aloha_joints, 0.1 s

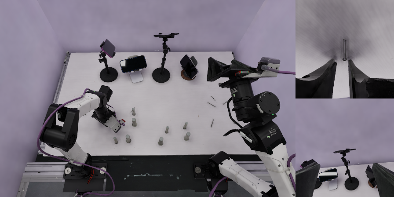R joints 30 42 70 -11 23 11, 240 -234 495, 96 10 28, 19 -93 -30, 86. L joints -16 94 51 -47 0 109, 272 263 16, 2 0 -100, -82 58 -1, 20. Camera -183 13 960, 52 0 -85, 0 -100 0
[-0.284, 1.633, 0.899, -0.821, 0.002, 1.910, 0.23, 0.532, 0.736, 1.220, -0.185, 0.400, 0.195, 1.00]

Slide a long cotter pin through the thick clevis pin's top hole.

[-0.273, 1.649, 0.889, -0.811, 0.000, 1.931, 0.23, 0.532, 0.736, 1.220, -0.185, 0.400, 0.195, 1.00]
